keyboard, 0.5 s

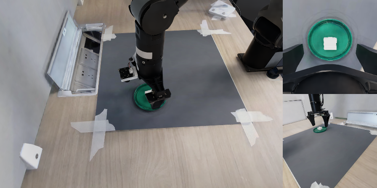R 10 392 307, 0 100 1, 31 1 -95, 99. Camera 430, -2 80 60, 100 2 0

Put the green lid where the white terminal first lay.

> a1 r24 s1
